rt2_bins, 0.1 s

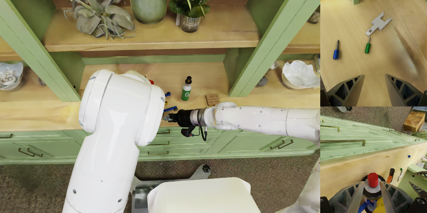R 458 7 51, 30 73 -61, -21 68 70, 28. L 534 235 78, 36 37 -86, 85 -51 14, 32. Camera 85 53 809, 50 -2 -87, -5 -100 0

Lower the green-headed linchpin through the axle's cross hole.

0 128 128 128 128 128 128 174 128 133 126 140 126 121 164
